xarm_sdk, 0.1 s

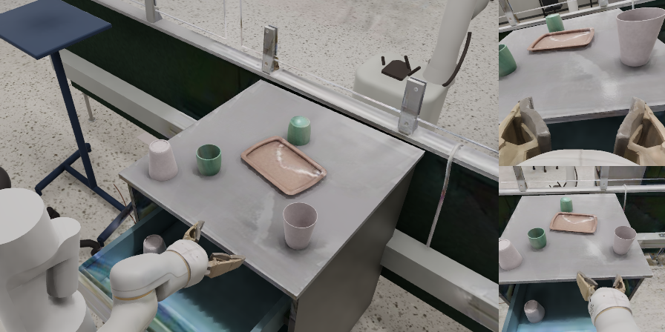R 388 -61 41, 94 7 -35, 1 -98 -18, 114. Camera -105 -574 914, 56 49 -67, 66 -75 0
arm.set_servo_cartesian([387.7, -61.4, 41.0, -152.3, -67.0, -25.2])
arm.set_gripper_position(536)

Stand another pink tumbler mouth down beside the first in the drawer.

arm.set_servo_cartesian([426.9, -108.2, 70.3, -167.4, -77.0, -15.2])
arm.set_gripper_position(539)
